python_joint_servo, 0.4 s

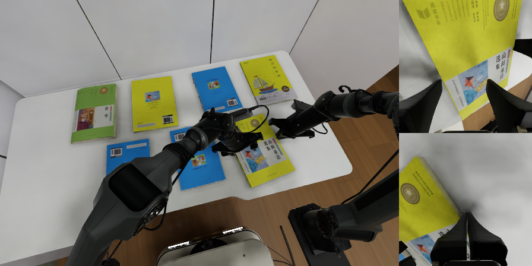R joints -20 110 -47 27 33 -17, 290 -341 13, 8 25 -97, -41 -88 -25, 0. L joints -51 145 -113 -29 49 -28, 263 -186 38, -14 -46 -88, -10 -88 47, 70. Camera 93 9 664, 39 -9 -92, -23 -97 0
right.servo_j([-0.356, 1.925, -0.823, 0.476, 0.573, -0.292])
right.gripper.move(0.000)
left.servo_j([-0.888, 2.525, -1.972, -0.502, 0.863, -0.495])
left.gripper.move(0.070)

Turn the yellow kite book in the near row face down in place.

right.servo_j([-0.323, 1.928, -0.810, 0.485, 0.623, -0.279])
left.servo_j([-0.992, 2.240, -1.575, -0.520, 0.341, -0.183])
